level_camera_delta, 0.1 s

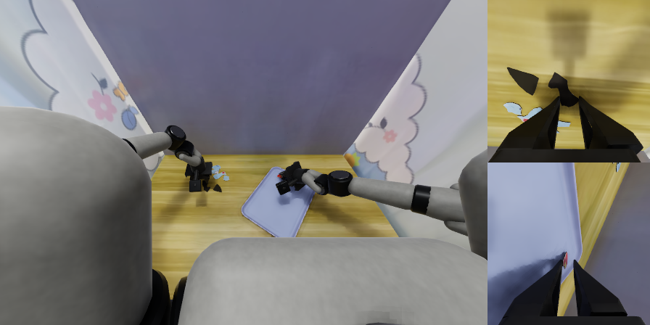R 168 532 430, -46 67 58, -41 -74 53, 19. L -183 548 409, 0 100 0, -100 0 -7, 31. Base. Camera 560, 0 72 69, 100 1 0

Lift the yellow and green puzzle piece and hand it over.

R500497501501500500501 L500500500500500500494 B500500500
